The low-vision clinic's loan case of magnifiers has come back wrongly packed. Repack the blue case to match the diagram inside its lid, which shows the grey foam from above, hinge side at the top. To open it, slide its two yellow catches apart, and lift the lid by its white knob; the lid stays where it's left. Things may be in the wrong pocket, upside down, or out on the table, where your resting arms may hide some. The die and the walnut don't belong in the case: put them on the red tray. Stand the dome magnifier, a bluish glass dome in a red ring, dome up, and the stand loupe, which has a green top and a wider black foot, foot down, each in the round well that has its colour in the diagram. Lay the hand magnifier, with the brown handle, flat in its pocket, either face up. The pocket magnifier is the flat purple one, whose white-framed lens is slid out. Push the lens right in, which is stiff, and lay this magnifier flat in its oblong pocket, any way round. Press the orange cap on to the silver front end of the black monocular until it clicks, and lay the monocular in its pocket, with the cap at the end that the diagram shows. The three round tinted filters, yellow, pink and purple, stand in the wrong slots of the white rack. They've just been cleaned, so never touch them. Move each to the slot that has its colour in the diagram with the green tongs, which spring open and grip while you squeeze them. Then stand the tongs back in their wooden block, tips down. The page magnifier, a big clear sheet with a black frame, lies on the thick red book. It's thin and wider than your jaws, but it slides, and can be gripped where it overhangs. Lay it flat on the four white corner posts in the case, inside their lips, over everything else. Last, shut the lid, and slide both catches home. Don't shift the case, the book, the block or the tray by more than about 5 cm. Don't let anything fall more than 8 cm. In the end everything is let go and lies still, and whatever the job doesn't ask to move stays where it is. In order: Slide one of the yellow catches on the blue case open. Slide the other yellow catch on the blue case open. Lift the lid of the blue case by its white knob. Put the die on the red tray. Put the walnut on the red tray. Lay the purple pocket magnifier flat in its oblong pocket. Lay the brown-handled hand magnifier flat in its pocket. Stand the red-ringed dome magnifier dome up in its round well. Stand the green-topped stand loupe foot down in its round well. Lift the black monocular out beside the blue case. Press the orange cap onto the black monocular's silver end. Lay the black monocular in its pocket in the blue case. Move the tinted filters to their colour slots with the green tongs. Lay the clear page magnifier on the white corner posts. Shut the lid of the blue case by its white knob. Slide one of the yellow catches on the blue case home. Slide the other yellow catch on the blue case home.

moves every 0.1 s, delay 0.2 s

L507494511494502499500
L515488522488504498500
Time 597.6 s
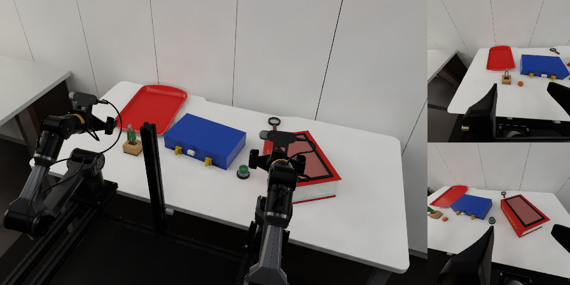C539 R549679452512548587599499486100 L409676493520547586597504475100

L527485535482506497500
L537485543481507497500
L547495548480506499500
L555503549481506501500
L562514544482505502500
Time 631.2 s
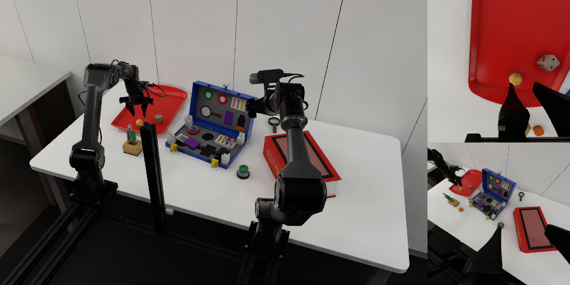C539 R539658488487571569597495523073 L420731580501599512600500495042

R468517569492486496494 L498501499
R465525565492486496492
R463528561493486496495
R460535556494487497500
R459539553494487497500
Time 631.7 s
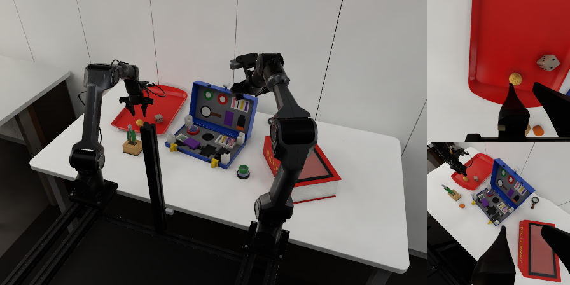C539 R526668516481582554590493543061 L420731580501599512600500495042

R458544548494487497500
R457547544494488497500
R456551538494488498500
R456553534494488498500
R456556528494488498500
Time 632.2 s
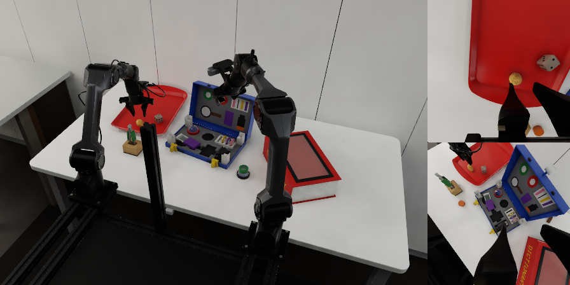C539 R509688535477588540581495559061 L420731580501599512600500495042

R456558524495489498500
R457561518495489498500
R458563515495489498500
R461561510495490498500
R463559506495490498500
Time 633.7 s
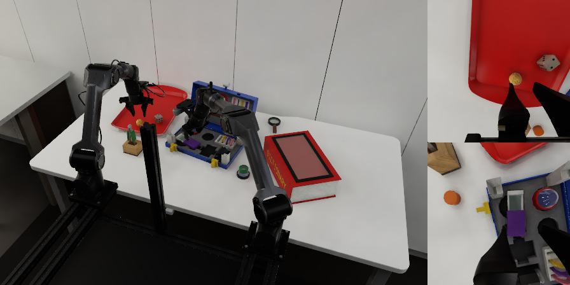C539 R481734545475595520562500579061 L420731580501599512600500495042

hold
hold
R498512501500499500500
R495524502500498500500
R495530503
R495530503
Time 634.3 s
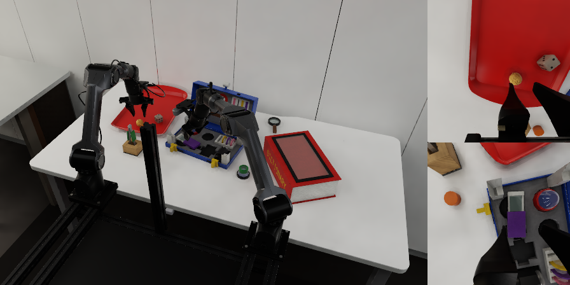C539 R480737545475595519561500579061 L420731580501599512600500495042

R496518503
R497509503
R498502502
R498500501
R498499501
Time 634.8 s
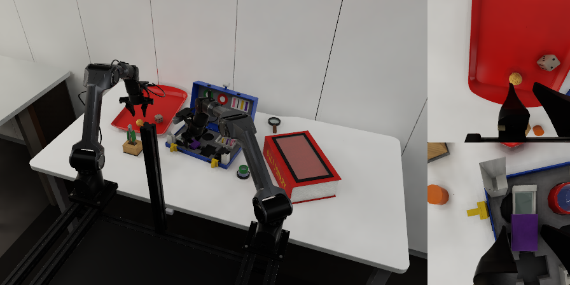C539 R479745546475595518560501580061 L420731580501599512600500495042

R498499501
R498499501
hold
R499499500501499500469
R499500500501499500469
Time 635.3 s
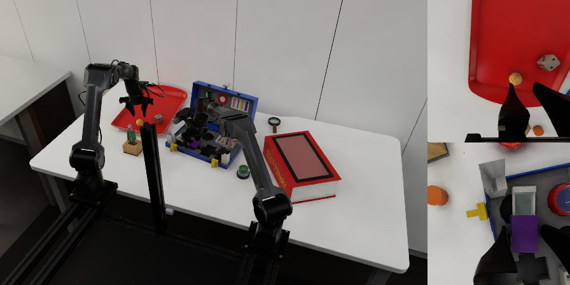C539 R479745546475595519560500580061 L420731580501599512600500495042

R500500500500500500483
R500500499500500500489
R501500499500500500489
R501500499500500500489
hold
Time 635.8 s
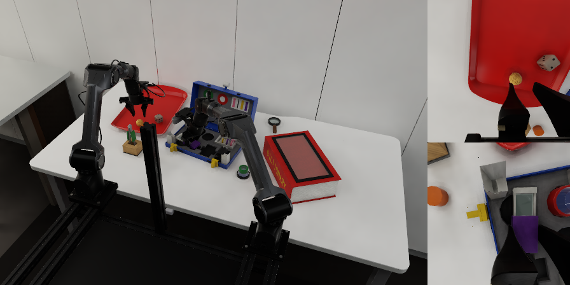C539 R479745547474595520560500580042 L420731580501599512600500495042

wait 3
R501489499499500499490
R503478498
R506468496499505499490
R509460497500510499490
R519465495501524501490
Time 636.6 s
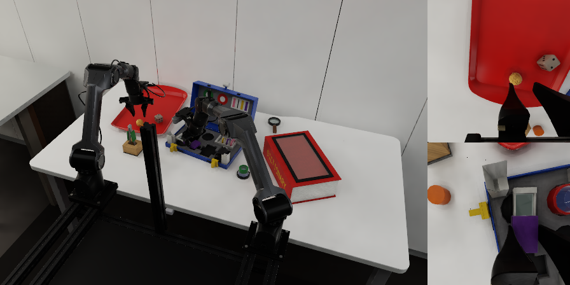C539 R480742545475595518560501580041 L420731580501599512600500495042

R529474490501536501490
R536481489501544501490
R538482491503547501490
R538481490503548501490
R538480489503548501490
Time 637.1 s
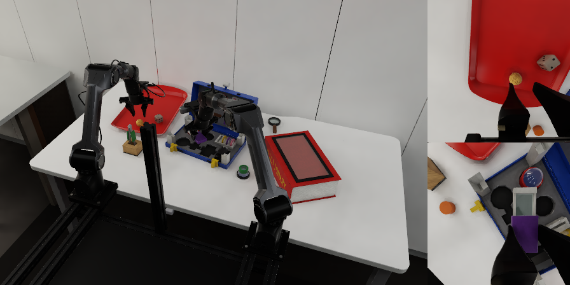C539 R490732539486596526590502544041 L420731580501599512600500495042

R538480488503548501490
R539480488503548501490
R541481487502548501490
R543482485501549500490
R545486484500549500490
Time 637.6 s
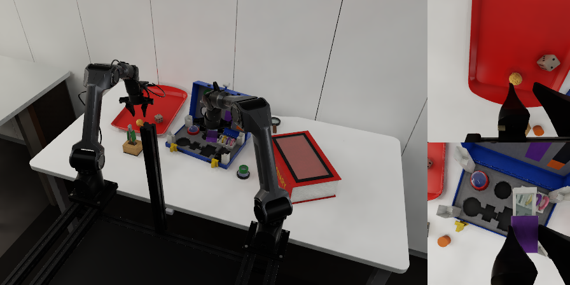C539 R504725532504595531597503478041 L420731580501599512600500495042

R547490483500549499490
R550501481500549499490
R553509480499549498490
R553523482499545498490
R551532484498540498490
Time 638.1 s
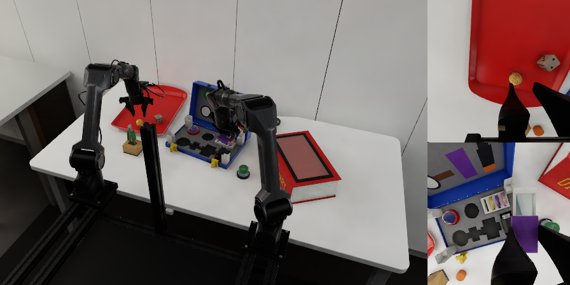C539 R519723525521595521562504422041 L420731580501599512600500495042

R542534488498529498490
R532533492498521498490
R519521498500511498490
R511510501500505498490
R507504502
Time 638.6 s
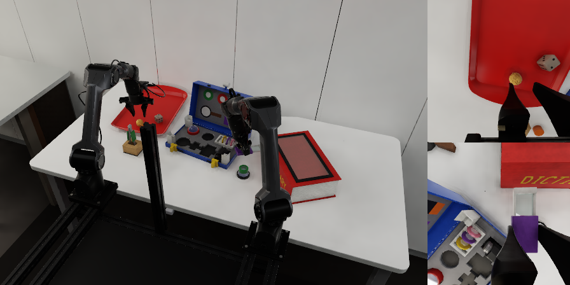C539 R534735519528596508525500403041 L420731580501599512600500495042

R506502502
R505502502
R505502502
R504501502
R503500502
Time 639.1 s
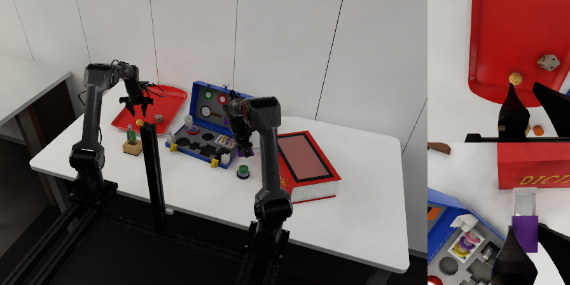C539 R534735520528596508525501403041 L420731580501599512600500495042

R502499502
R501499501
hold
hold
hold
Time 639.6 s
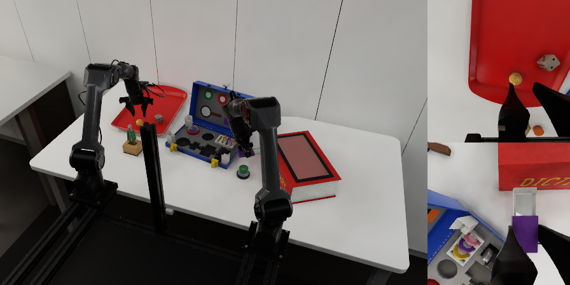C539 R535736520529595508525501403041 L420731580501599512600500495042

R506499501
R512499502
R515499503
R515499503500499499490
R513498504
R514498504
R517498505
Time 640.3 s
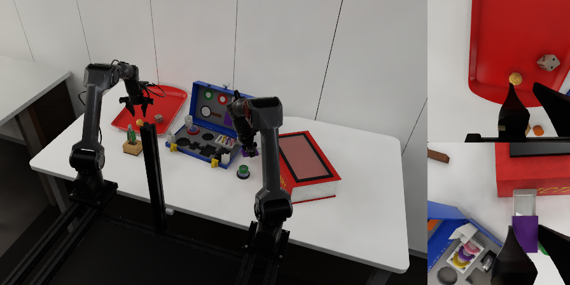C539 R539736521530595507523500403041 L420731580501599512600500495042

R517498505
R517498505
R517497505
R517497505
R517497505
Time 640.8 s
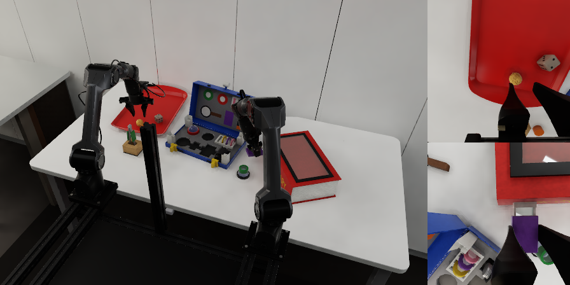C539 R545736522530595507524499403041 L420731580501599512600500495042

R516497505
R516498505
R513498505
R513498504
R513497504
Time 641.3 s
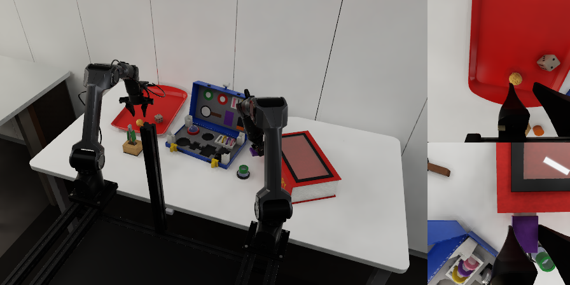C539 R548736522529595507525499403041 L420731580501599512600500495042

R513497504
R513498503
R513498504
R512498503
R512498502
R512498502
R512498502
R512498502
R512498502
R511498502
R512498502
R512498502
R511498502
R511498502
R498498498
R485499495
R469496505500494499490
R455494514500487500490
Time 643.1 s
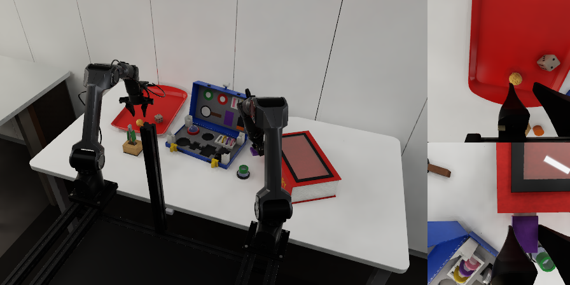C539 R548736523529595507524500403041 L420731580501599512600500495042

R442489530500475501490
R438486539500468501490
R434484541499463501490
R430484537499461500490
R425497520499461499490
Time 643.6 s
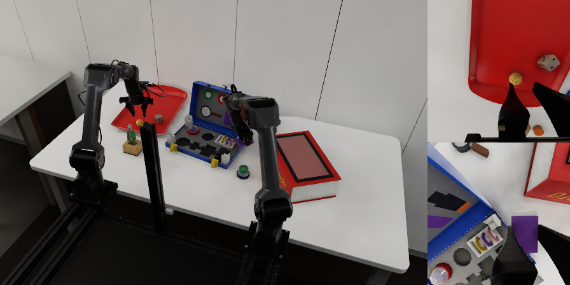C539 R530731538526594520553504415041 L420731580501599512600500495042

R421510505498462499490
R428527485497470499490
R435536473497477500490
R454537476498486501490
R471535483498491501490
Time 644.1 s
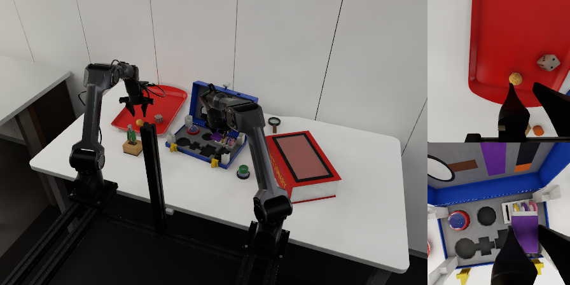C539 R504735540517595528585501447041 L420731580501599512600500495042

R484522491499495501490
R491510494
R492503495
R493502496
R493501496
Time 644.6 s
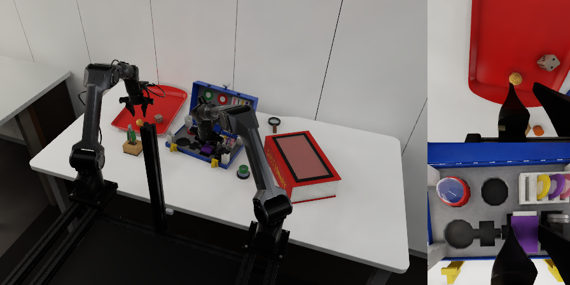C539 R499743537515595528589500454041 L420731580501599512600500495042

R493501496
R495501496
R495501496
R495500498
R497498499
R498498500
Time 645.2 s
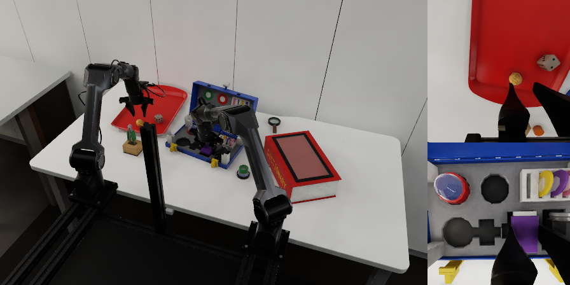C539 R498744536514595527589500455041 L420731580501599512600500495042

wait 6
R499500500
R499503500
R500505500
R500506500
R501508500
R502510499
R503512498
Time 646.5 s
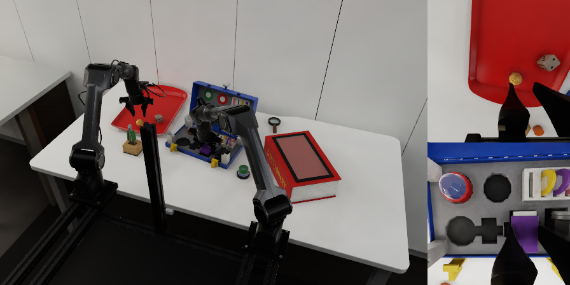C539 R497744536513595529589501454041 L420731580501599512600500495042

R503512498
R504511498
R504510498499500498514
R504509498499500498508
R504508498
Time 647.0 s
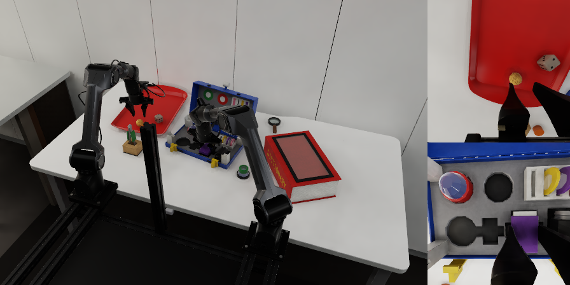C539 R497744536513595529589502454045 L420731580501599512600500495042

R504509498
R504508498
R503507498
R502506498
R502504498
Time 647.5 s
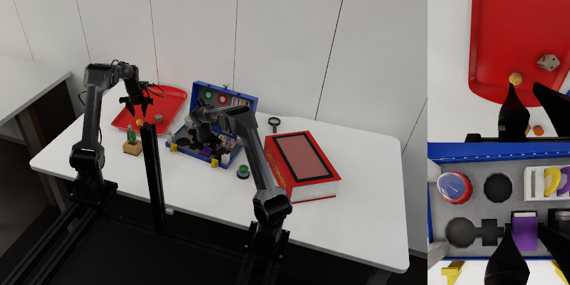C539 R497746536514595529589501454049 L420731580501599512600500495042

hold
R500496502
R499496502
R499496502
R500497502
R500497502
R500497502
R499497501
R499497501
R500497501
R500498501
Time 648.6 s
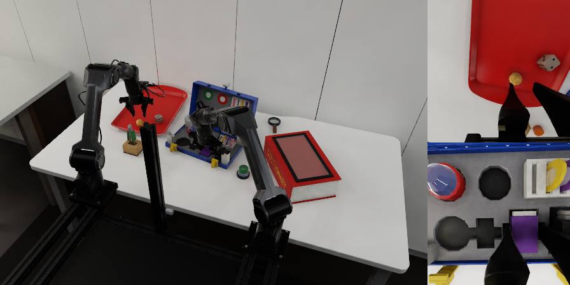C539 R498747535515595527589500454049 L420731580501599512600500495042

hold
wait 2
R499488498
R498477496
R504465493
R509459490
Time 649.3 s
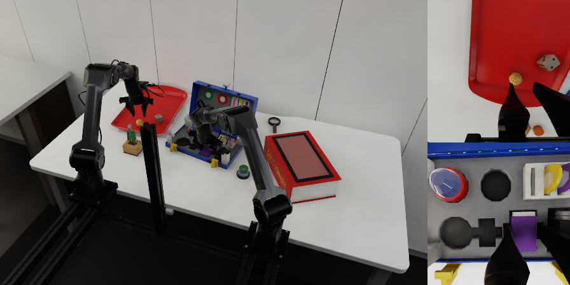C539 R497744536513595530589502454049 L420731580501599512600500495042

R523453484496500499481
R536450477495500499481
R545450470495500499490
R548451466495500499500
R551456467496497499500
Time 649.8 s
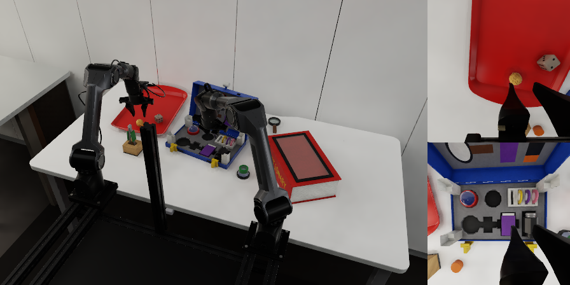C539 R506721533513594531589503455030 L420731580501599512600500495042

R554460469496495500500
R561470485498491501500
R565478499499488502500
R567491515500485502500
R564499526502483502500
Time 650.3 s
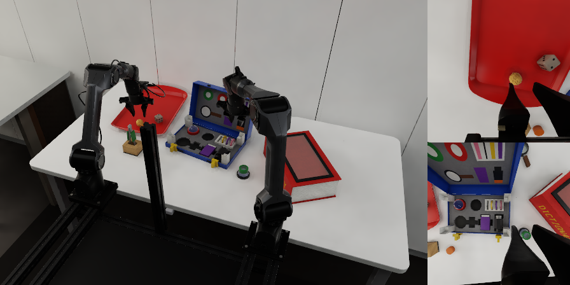C539 R531702526510594532592503461030 L420731580501599512600500495042

R563503532505484500500
R563508533507485498500
R560518537508487497500
R557523542508488496500
R545533550507490497500
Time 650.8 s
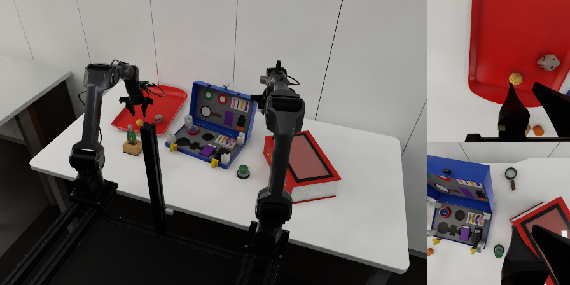C539 R560702538505591540598504479030 L420731580501599512600500495042

R535540555506491497500
R518548558505493498500
R505553558504495498500
R494556552503496499500
R487558545502497500500
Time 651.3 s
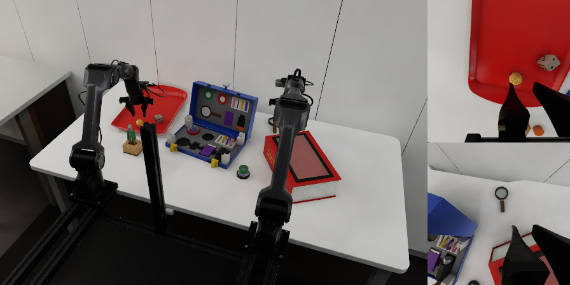C539 R576718561506588548599499490030 L420731580501599512600500495042

R485549533
R487540523501499500500
R492523513
R495511507
R497504504
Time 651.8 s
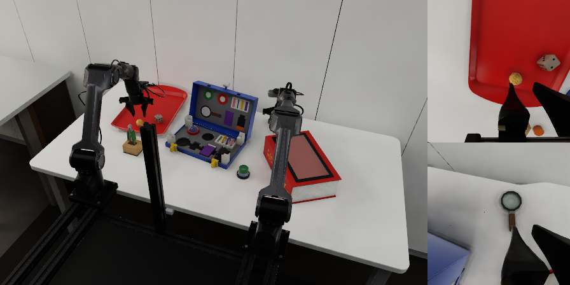C539 R572737573504587549600499492030 L420731580501599512600500495042

R497503503
R496503503
R496504502
R496504501
R498503501
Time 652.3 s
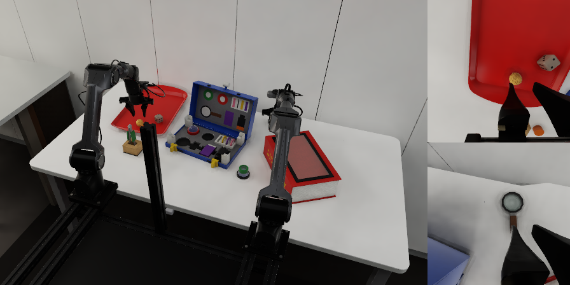C539 R572737574505587550600499492030 L420731580501599512600500495042

R499502500
hold
hold
hold
R499512502
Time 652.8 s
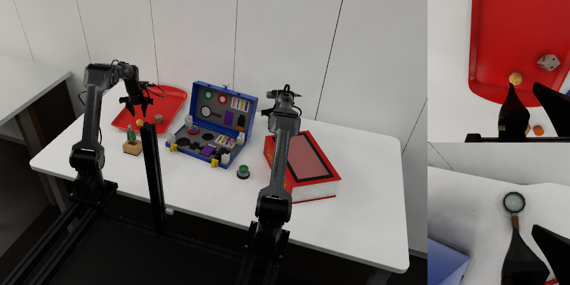C539 R571737574505587550600499493030 L420731580501599512600500495042

R497524505
R498530506
R499530506
R500518505
R501507504
R501500503
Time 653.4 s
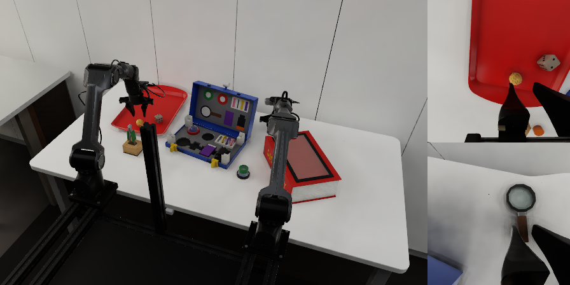C539 R571748575504587549600500493030 L420731580501599512600500495042

R501497502
R501498501
hold
hold
hold
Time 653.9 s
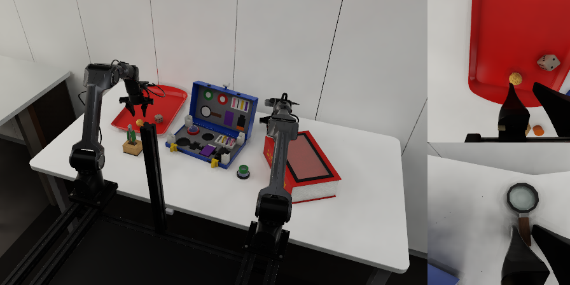C539 R571749576504587550600499493030 L420731580501599512600500495042

R501499500500500500477
R500500500500500500477
R500500500500500500490
R500499500500500500492
R500500500500500500492
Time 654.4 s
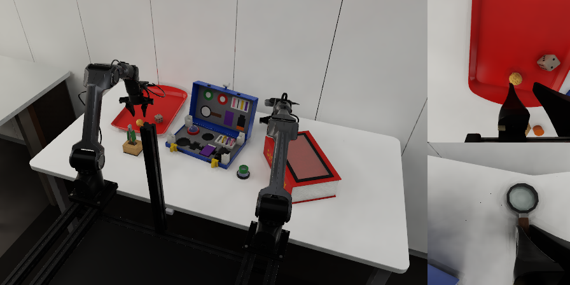C539 R571749576504587550600499493015 L420731580501599512600500495042

R500500500500500500492
R500487499
R500474499
R504466497500499499490
R508461496500499498490
R512462497502498496490
R513465497503497495490
R515468496503496495490
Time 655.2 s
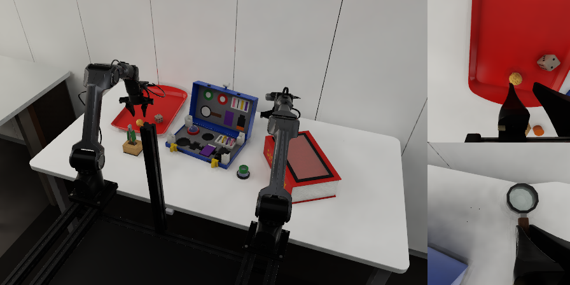C539 R572738576505586551600498494015 L420731580501599512600500495042

R515472494502496495490
R513472494502496495490
R510471494503496494490
R503470496503494494490
R499469498504493494490
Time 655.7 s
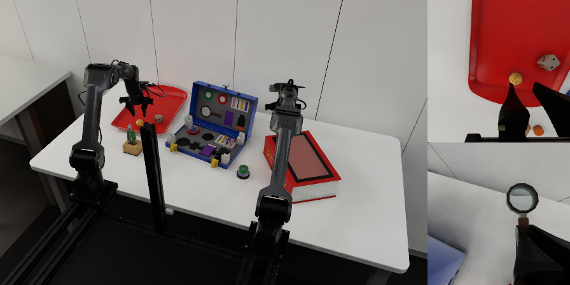C539 R576726575508583555600492499015 L420731580501599512600500495042

R495469501504493495490
R492469502505493495490
R491470502505493495490
R488469502505493495490
R487469502505493495490
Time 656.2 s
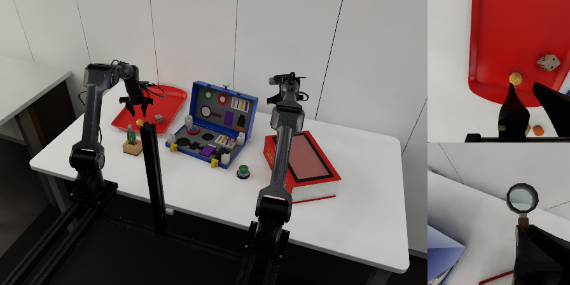C539 R576715575509580560599485506015 L420731580501599512600500495042

R487469502505493495490
R488470502505492495490
R488470501504492494490
R487470500504493495490
R486469499505493495490
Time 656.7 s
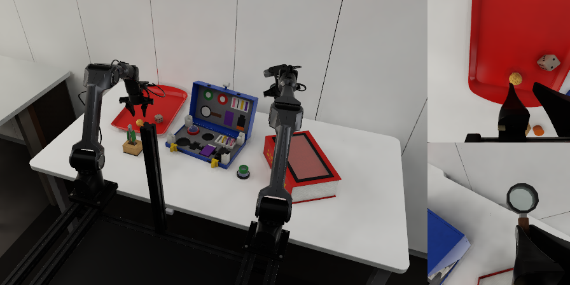C539 R571704576508576565596477515015 L420731580501599512600500495042

R482470498504492496490
R478474496503492497490
R474483494501491498490
R471491492499491499490
R470496491498491500490
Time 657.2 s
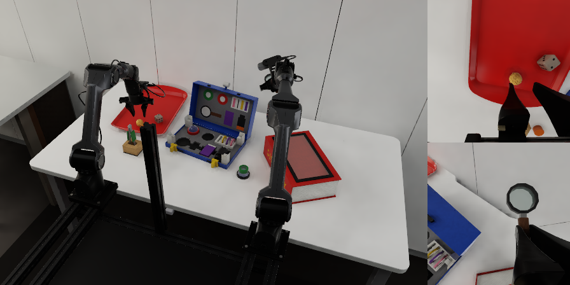C539 R565694576505572569593471524015 L420731580501599512600500495042

R469497490498491500490
R468497489498491500490
R468497489498491500490
R469496489498491501490
R469496489498491501490
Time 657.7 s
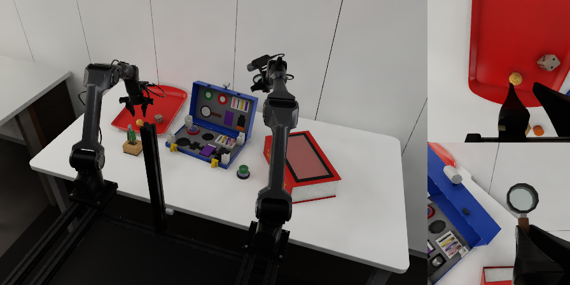C539 R553694573498574567588469536016 L420731580501599512600500495042

R470497487498491501490
R470498486498491501490
R470498485497491501490
R470497486498491501490
R470497485498491500490
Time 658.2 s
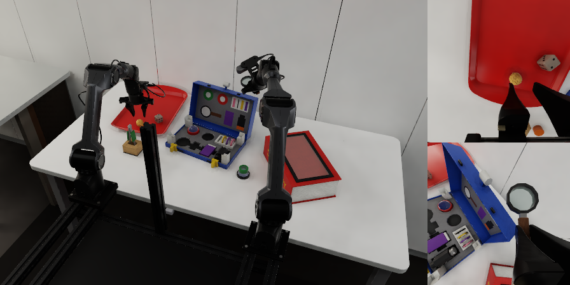C539 R542693568491575565583470547016 L420731580501599512600500495042

R470498483498491500490
R471498483498491500490
R472498483498491501490
R472499484498491501490
R472501484497491501490
